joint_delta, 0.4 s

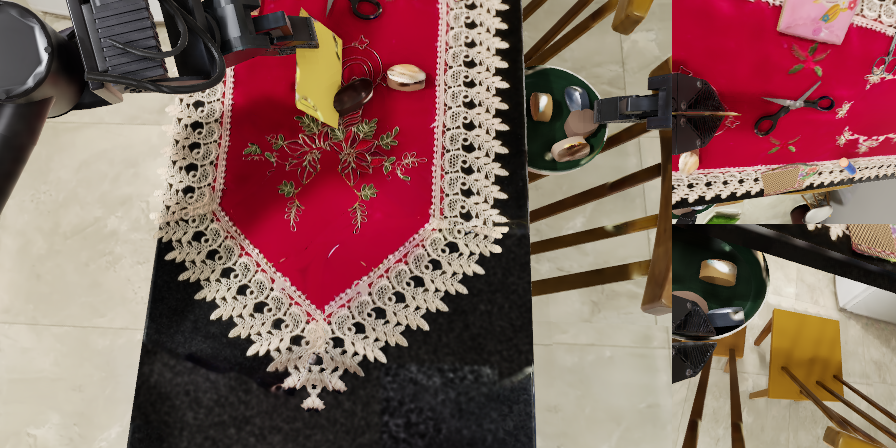R joints -58 -54 56 -77 -99 58 -14, 558 -280 -43, 38 32 -87, 14 -95 -29, 6. L joints -53 34 -39 -83 122 49 48, 596 73 62, 45 -52 -72, -4 -82 57, 1. Camera 148 5 720, 33 5 -94, 2 -100 -4

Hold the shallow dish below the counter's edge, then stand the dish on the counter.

R481519507532517507516494 L507373485499455438568499
